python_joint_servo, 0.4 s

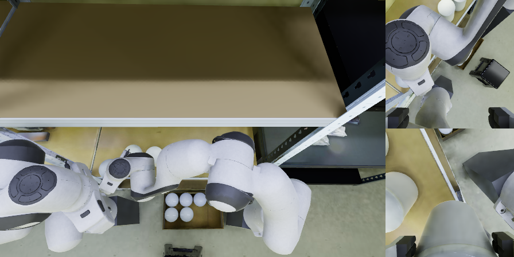R joints -18 36 14 -107 -33 163 -103, 173 304 138, 15 38 -91, -93 36 0, 76. L joints 8 -77 -3 -154 -2 79 25, 33 224 442, 2 -2 -100, -81 -59 0, 78. Camera -23 -48 1092, 41 0 -91, 2 -100 1
right.servo_j([-0.322, 0.621, 0.246, -1.865, -0.571, 2.850, -1.800])
right.gripper.move(0.076)
left.servo_j([0.148, -1.342, -0.054, -2.696, -0.041, 1.383, 0.437])
left.gripper.move(0.078)

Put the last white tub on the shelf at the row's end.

right.servo_j([-0.405, 0.686, 0.318, -1.783, -0.529, 2.823, -1.986])
right.gripper.move(0.065)
